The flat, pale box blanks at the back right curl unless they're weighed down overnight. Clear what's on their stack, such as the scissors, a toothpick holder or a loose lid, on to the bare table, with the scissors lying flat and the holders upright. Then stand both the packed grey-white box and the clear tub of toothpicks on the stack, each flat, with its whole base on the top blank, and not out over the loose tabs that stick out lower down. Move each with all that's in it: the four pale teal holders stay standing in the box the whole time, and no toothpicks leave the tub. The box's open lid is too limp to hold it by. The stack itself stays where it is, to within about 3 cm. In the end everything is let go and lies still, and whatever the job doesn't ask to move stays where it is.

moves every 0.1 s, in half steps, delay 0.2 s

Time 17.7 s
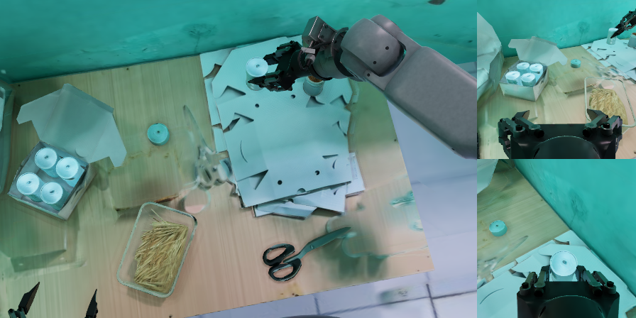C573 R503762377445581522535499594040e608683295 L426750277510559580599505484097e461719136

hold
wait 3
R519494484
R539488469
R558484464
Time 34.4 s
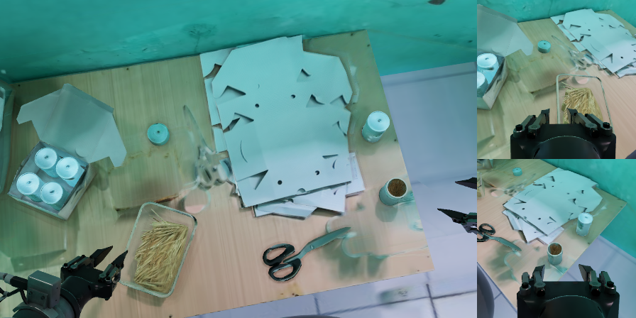C573 R586748310453581535558498581059e660661204 L445759293530577556593488466028e389678169

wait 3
L507514512
L513526522500502500500
L512536524498502499492
L510536524498500499492e465442596
L509534521498500501487e470432602
L506536514497502503491
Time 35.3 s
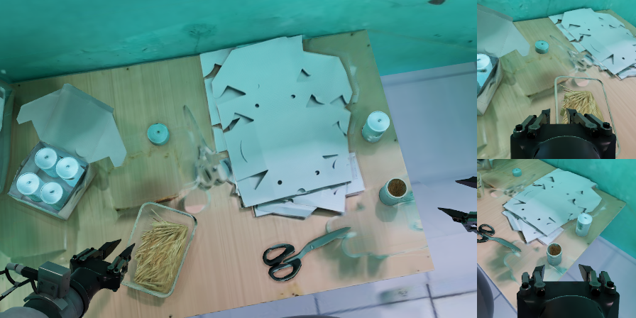C573 R586748311453581535558498581059e660661204 L448764298531577556593487466022e384672182

L502526509499502502491
L499516504499500502495
L499512498498500501486
L498506499498500499488
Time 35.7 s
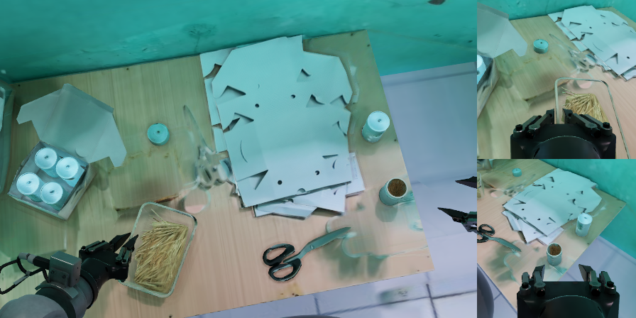C573 R586748311453581535558498581059e660661204 L449768301531577556593488465012e381662197

L496504499500500500494
L499502498
L499502498
L499502498
